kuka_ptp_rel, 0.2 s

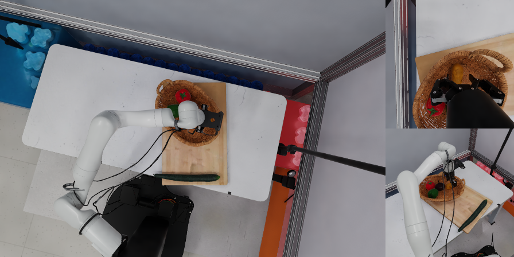R joints -150 -86 341 -55 -67 -82 -18, 684 -94 89, 20 -10 -97, -89 -43 -14, 79. Camera 505 -156 1343, 8 6 -99, 62 -79 0

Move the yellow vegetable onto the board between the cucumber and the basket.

PTP_REL {A1 -0.52, A2 0.13, A3 -0.23, A4 -0.31, A5 -0.33, A6 0.64, A7 0.23}
